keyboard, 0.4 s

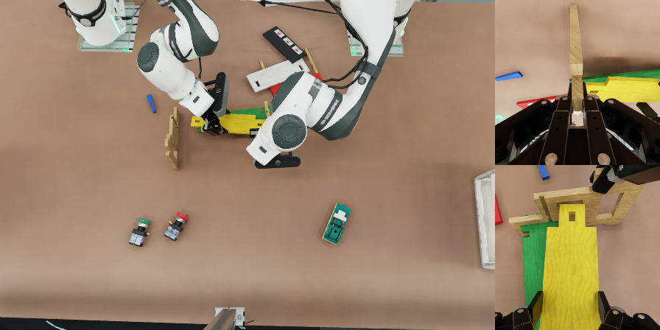R -73 945 481, 46 89 -2, -9 2 -100, 66. L 66 913 431, -2 90 43, -100 -1 -4, 11. Camera 1033, 0 94 34, 100 0 0

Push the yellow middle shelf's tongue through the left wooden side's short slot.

R> d2 r1 w4 x40 L> a1 w1 x11
